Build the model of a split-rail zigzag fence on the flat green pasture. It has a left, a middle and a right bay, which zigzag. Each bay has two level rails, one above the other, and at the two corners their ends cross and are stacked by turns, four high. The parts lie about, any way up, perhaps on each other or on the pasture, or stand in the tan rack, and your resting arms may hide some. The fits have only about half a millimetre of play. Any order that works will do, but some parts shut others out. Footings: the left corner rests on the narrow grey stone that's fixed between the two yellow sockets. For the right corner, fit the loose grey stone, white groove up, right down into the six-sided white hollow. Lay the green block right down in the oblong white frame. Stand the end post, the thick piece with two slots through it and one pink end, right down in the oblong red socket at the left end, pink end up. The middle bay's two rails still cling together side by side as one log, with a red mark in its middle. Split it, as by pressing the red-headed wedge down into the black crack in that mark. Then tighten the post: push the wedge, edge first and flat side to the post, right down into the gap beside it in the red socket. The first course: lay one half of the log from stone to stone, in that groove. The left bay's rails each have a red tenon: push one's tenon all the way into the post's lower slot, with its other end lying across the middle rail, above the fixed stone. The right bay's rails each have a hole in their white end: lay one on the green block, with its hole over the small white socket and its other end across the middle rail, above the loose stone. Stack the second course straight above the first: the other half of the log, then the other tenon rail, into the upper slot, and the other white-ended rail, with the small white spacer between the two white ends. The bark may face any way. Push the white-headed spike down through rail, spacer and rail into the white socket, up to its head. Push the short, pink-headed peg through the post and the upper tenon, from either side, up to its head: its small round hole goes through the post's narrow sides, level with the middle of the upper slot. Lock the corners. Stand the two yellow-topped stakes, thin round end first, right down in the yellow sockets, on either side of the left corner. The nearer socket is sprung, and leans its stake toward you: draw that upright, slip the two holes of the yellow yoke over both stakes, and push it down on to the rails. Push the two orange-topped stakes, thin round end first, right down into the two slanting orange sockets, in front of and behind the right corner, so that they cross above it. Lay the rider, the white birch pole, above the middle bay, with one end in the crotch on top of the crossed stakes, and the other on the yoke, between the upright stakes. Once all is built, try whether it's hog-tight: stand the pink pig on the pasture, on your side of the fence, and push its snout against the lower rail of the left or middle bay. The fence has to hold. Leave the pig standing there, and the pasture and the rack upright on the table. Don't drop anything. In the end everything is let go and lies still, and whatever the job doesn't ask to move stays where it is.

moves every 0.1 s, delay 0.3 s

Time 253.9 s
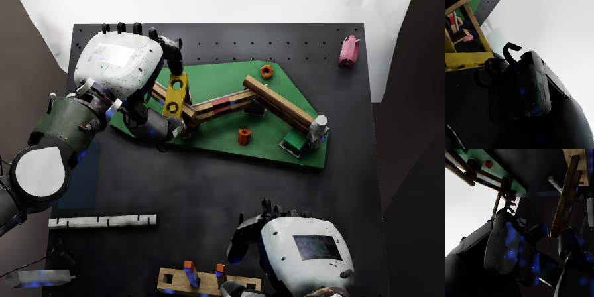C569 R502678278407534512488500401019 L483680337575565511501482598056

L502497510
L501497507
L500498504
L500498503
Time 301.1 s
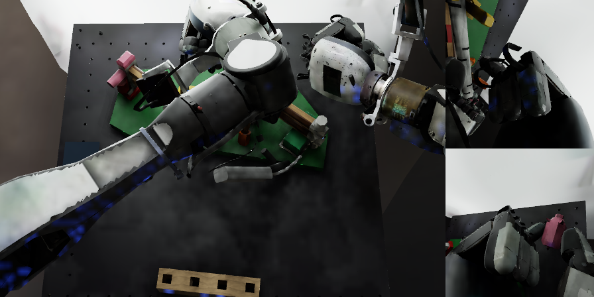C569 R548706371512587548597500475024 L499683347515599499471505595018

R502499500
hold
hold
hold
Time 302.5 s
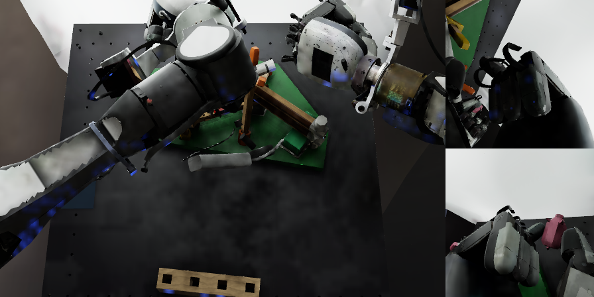C569 R540694372502585552597510479024 L489676346515599499471505596019

R468478496501496505490 L466497500
R476483497502497504490 L472497501
R475487496500498502490 L470499501
R470486494 L469500501
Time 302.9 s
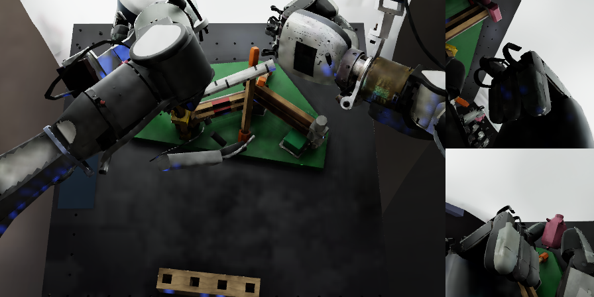C569 R530686371494584554597517484024 L477675346515599498471506596019

R463482493499499501490 L466501500
R470486494 L473501500
R469489493499499501490 L471502500
R467490492 L468503500
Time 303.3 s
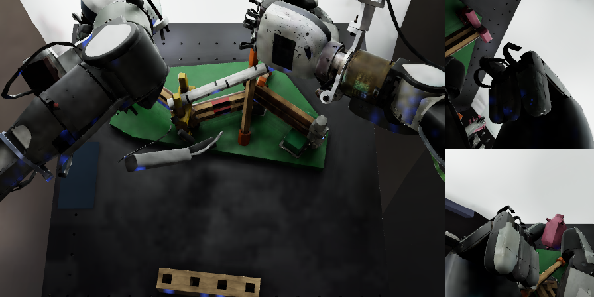C569 R522680370492584554597519484024 L466675347515599498471506596019

R461488490498500500490 L465504500
R467491491 L472504500
R466492490 L470505500
R465494489499500499490 L469506500
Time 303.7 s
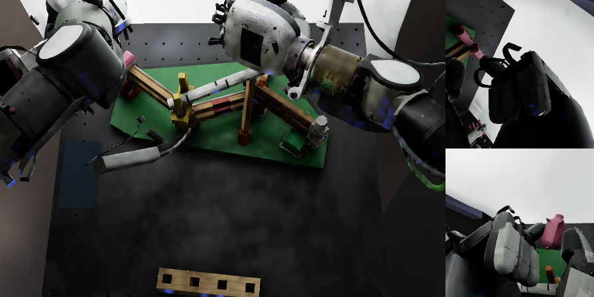C569 R512676368492585553597519483024 L456676347515599499472505596019

R461494487498500498490 L466507499
R467494489 L473505499
R465497487499499499490 L472505499
R465500486498501498490 L472506500
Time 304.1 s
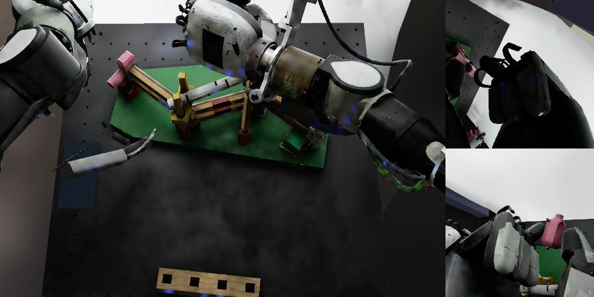C569 R503674366493586551597519482024 L447677348515599499471505596019

R462501485498501498490 L469507500
R467499487 L474505500
R468503485500500498490 L474505500
R470506485499503497490 L475506500
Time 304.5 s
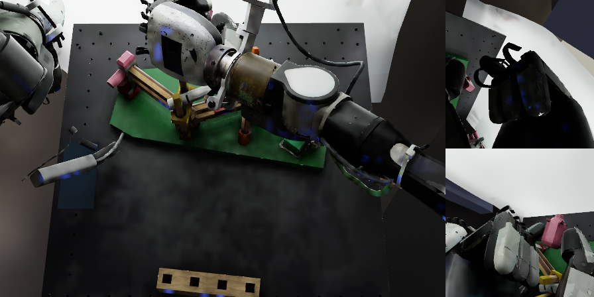C569 R492673362496587548597516480024 L437679347515599499472505596019

R469512482498504496490 L480506500
R465516477498504496490 L483504500
R465517476498503497490 L487503500
R469522476498504496490 L493501500
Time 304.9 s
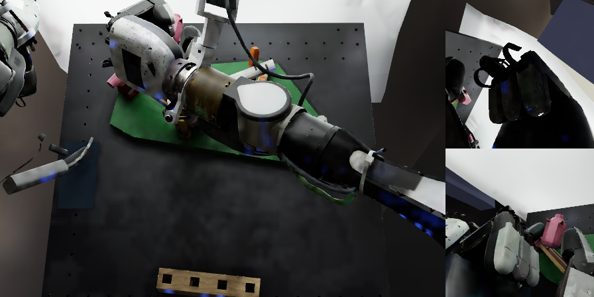C569 R481675358501588547596512475024 L428682348515599499471505596019

R475528477498507495490 L496501500
R479530477498509495490
R483532479499510496490
R489531483500511496490
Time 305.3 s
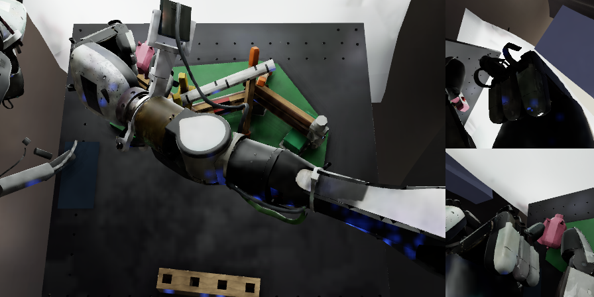C569 R470682350508590544594507468024 L424682347515599499471505595019

R493527487500510496490
R496522491500510497490
R498518494501509498490
R499513496502507498490
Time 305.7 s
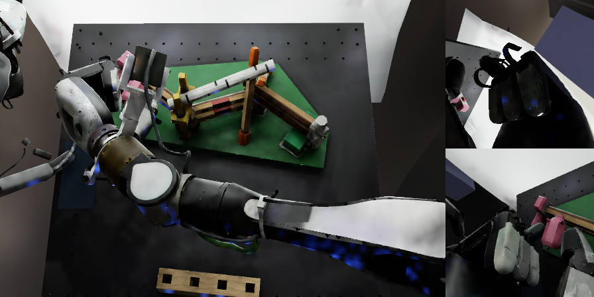C569 R466694344519590540589501454024 L424682347515599499471505595019

R500511497501506498490
R499508498501504499490
R499506499501504499490
R500506499501504499490
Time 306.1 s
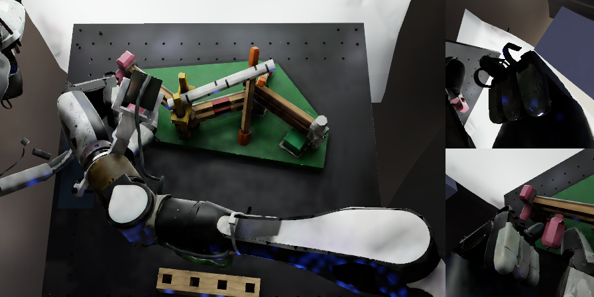C569 R467700342526589538583499444024 L423683348515599499470505595019

R501507499501505499490
R501507499502505499490
R500507499501505499490
R499504499
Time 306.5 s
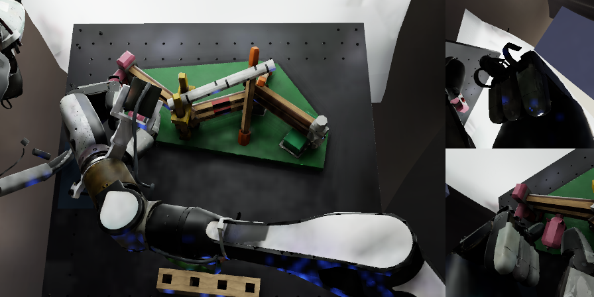C569 R467702342529588537580499440024 L423683348515599499470505595019

R498502499
R498500499
hold
hold
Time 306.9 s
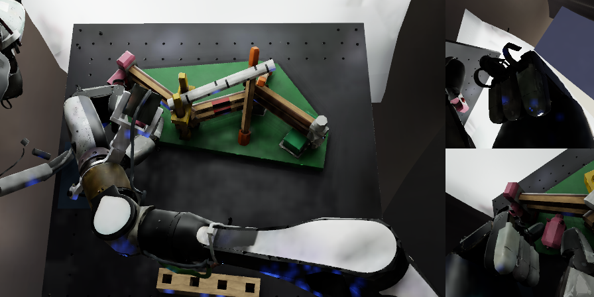C569 R468705342533587536576498435024 L423683348515599499470505595019

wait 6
R500503501
R499506501
R499505501
R499506500
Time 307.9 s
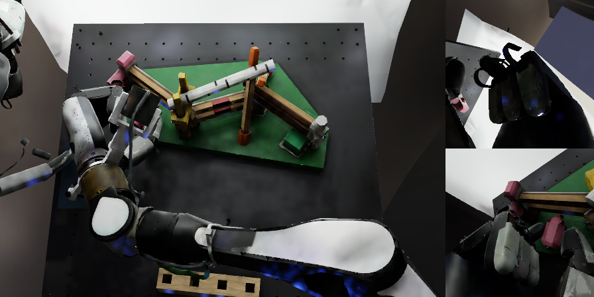C569 R468705341533587536576498435024 L423683348515599499470505595019

R499507499
R500506499
R500504499
hold
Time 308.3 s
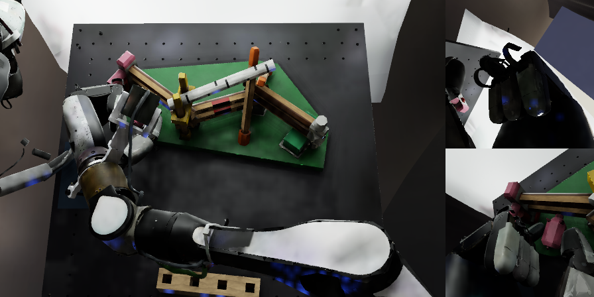C569 R468706342533587536576499435024 L423683348515599499470505595019

hold
hold
R502501502
R504501504
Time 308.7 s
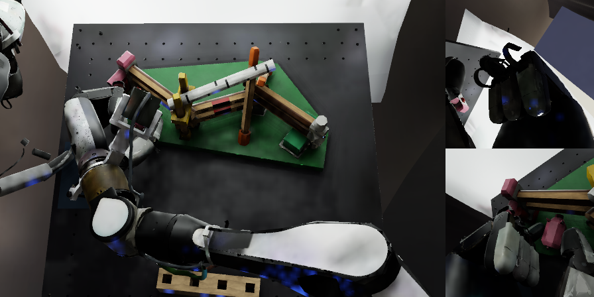C569 R468707342533587536576499435024 L423683348515599499470505595019

R505500505
R506500505501501500490
R507500505
R508499506
R507500505
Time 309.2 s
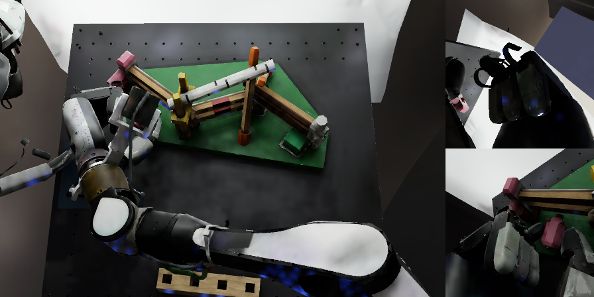C569 R467707342532587537577499436024 L423683348515599499470505595019

R505500503
R505500503
R505500503
R505500503
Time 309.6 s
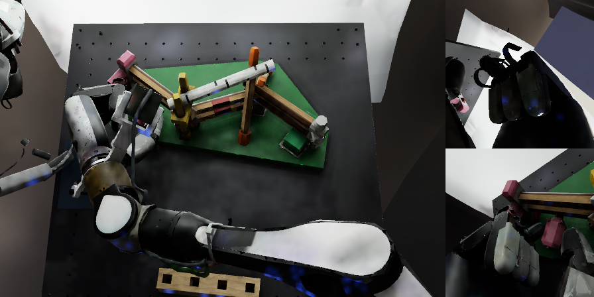C569 R468707343532587537577499436024 L423683348515599499470505595019

R505500503
R505500502
R504499502
R504500502
R504500502
R503500502
R503500501
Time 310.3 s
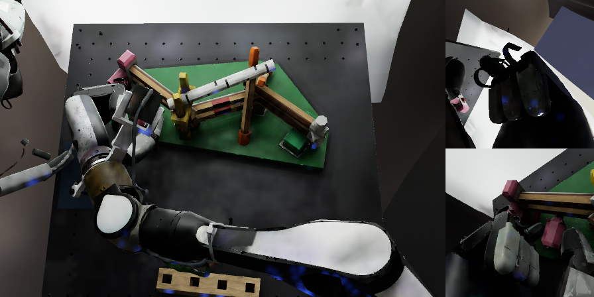C569 R468707343531587537577500436024 L423683348515599499470505595019

R503500501
R502500501
R502500501
R502500501
R502500501
R502500501
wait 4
R502499502500501499490
R503499503
R503499503
R503499503
R503499502
R503499502
R503499503
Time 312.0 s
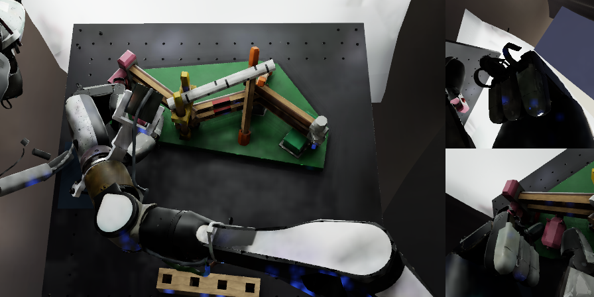C569 R468707343532587537577499436024 L423683348515599499470505595019

R502499502
R502499502
R502499501
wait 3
R499500499
R496501497
R494501496500499501490
R492502494
R493502494
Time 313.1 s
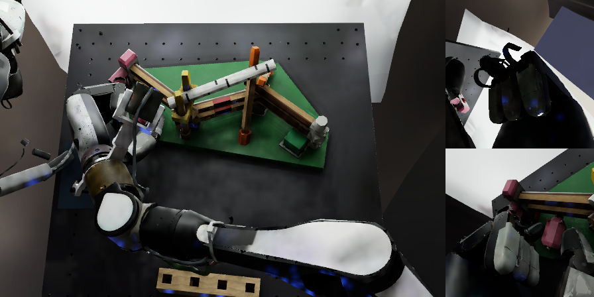C569 R468707344532587537576499436024 L423683348515599499470505595019

R493502495
R493502495
R493502495
R493502495
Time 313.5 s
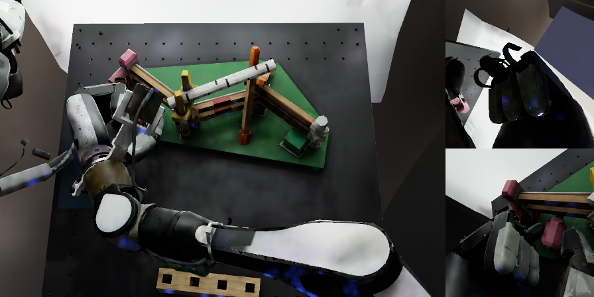C569 R469707344532587537576500435024 L423683348515599499470505595019

R493502495
R493502495
R493501496
R494501496
R494501496
R495501497
R495501497
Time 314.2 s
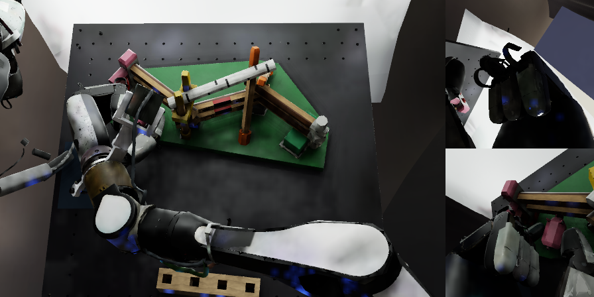C569 R469707344532587537576500435024 L423683348515599499470505595019

R495501497
R496501497
R497501498
R497500499
R498500499
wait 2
R500500500499500500517
R500500500499500500517
R499500500500500500512
R499500500500500500507
R500500500500500500506
R500499500500500500505
R500499500500500500505
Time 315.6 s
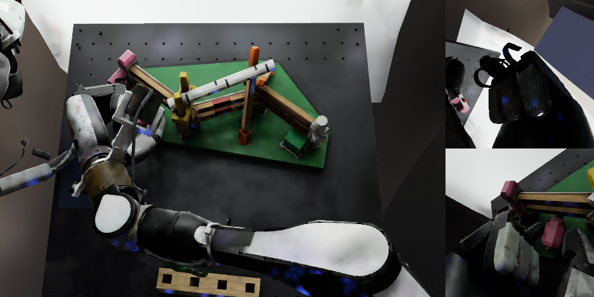C569 R469707343532587537576499435028 L423683348515599499470505595019

R499495500500500500505
R498490500
R497482498
R496475497
R498479491498493503500
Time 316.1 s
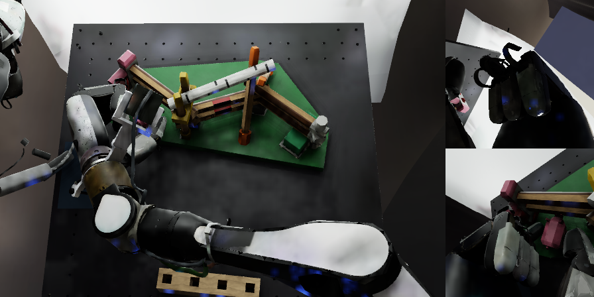C569 R469708343533587536576499435030 L423683348515599499470505595019

R500487485496486505500
R509492481495482505500
R517494478494482504500
R527492477494484504500
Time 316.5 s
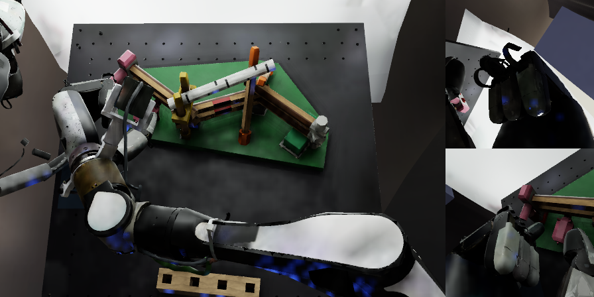C569 R466700341530588537578499438030 L423683348515599499470505595019

R533491477494486504500
R530492483496490502500
R532493485497493502500
R535494483496493502500
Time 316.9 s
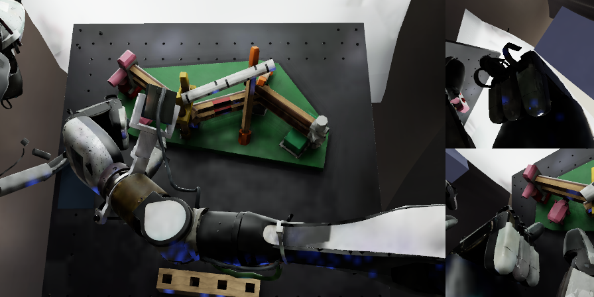C569 R468697332515592536591501459030 L423683348515599499470505595019

R536494481496492501500
R540494484496495501500
R541494486497496501500
R541494486497497500500
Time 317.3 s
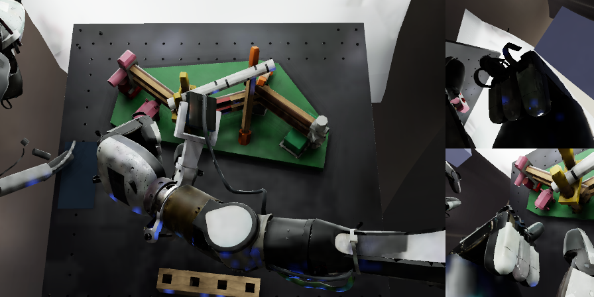C569 R479694323506595531596503473030 L423683348515599499470505595019

R542494487497498500500
R542494488
R542494489498499499500
R542494490498500498500
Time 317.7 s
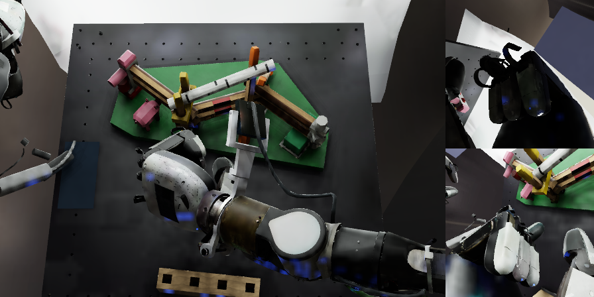C569 R493693316503596527598503480030 L423683348515599499470505595019

R542494490498503499500
R542494491499503499500
R534495493499500500500
R526496496498498501500
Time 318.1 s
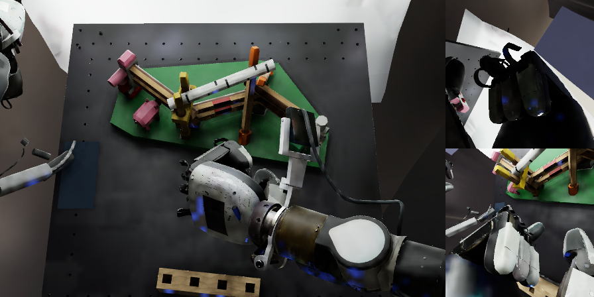C569 R507691311503597524598502481030 L423683348515599499470505595019

R530496496498500500500
R536496494499503499500
R533496496500504498500
R529497496499503499500
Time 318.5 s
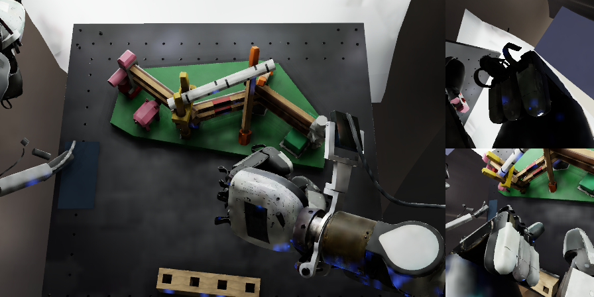C569 R516689309503598522598501482030 L423683348515599499470505595019

R524497495
R521497495498501500500
R520498497
R513497499
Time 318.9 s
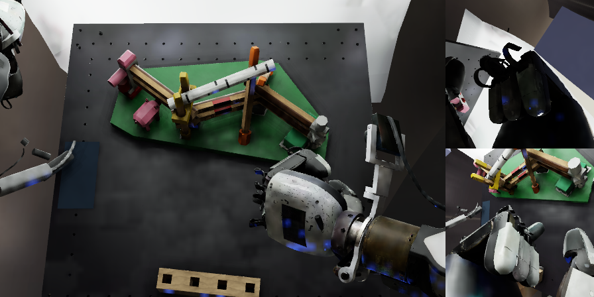C569 R528688307504598521598500480030 L423683348515599499470505595019

R511499499
R510499499499499500500
R510499499
R511498501499499500500
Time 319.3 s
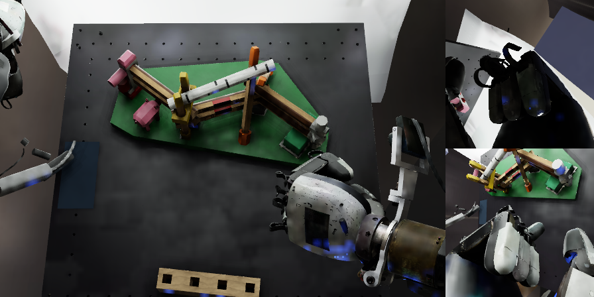C569 R533687305504598519598500479030 L423683348515599499470505595019

R511498501
R511498501
R508499500
R505500500
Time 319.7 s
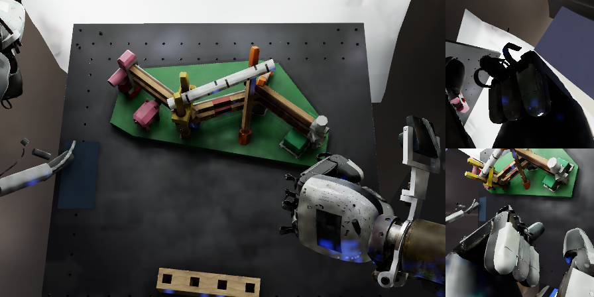C569 R536687304503599517598500481030 L423683348515599499470505595019

R503500500
hold
hold
hold
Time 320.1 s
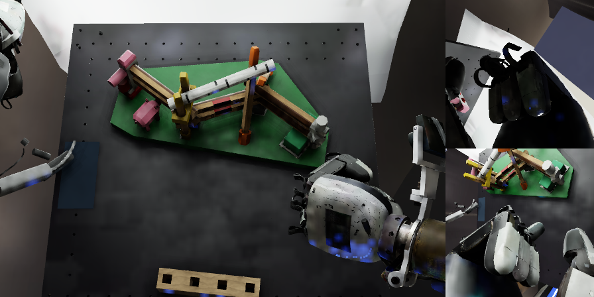C569 R538686304503599517598500481030 L423683348515599499470505595019

hold
hold
hold
hold
